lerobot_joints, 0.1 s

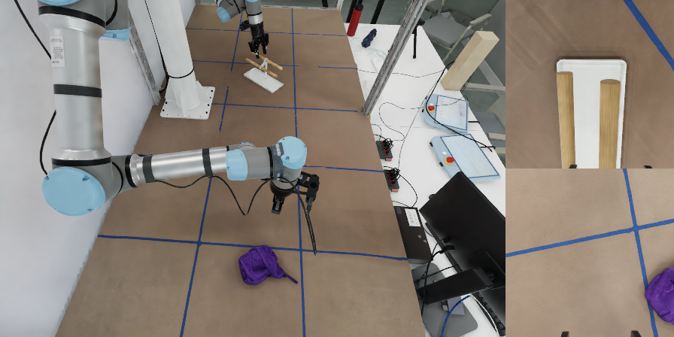R joints 83 -91 101 -92 139 21, 488 -710 218, -2 9 -100, -20 -98 -9, 59. L joints -33 -98 -118 -110 -106 -211, 388 271 145, 20 -17 -97, 65 76 0, 59. Camera 424 -1127 1005, -3 57 -82, 100 6 1
{"right_j1.pos": 83.4, "right_j2.pos": -91.0, "right_j3.pos": 100.5, "right_j4.pos": -92.2, "right_j5.pos": 138.6, "right_j6.pos": 21.4, "right_grip.pos": 67, "left_j1.pos": -32.5, "left_j2.pos": -97.8, "left_j3.pos": -118.3, "left_j4.pos": -110.4, "left_j5.pos": -105.6, "left_j6.pos": -211.1, "left_grip.pos": 67}

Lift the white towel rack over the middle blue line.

{"right_j1.pos": 75.0, "right_j2.pos": -89.7, "right_j3.pos": 110.0, "right_j4.pos": -95.6, "right_j5.pos": 137.4, "right_j6.pos": 46.9, "right_grip.pos": 67, "left_j1.pos": -32.0, "left_j2.pos": -98.6, "left_j3.pos": -115.6, "left_j4.pos": -112.4, "left_j5.pos": -105.2, "left_j6.pos": -211.4, "left_grip.pos": 21}
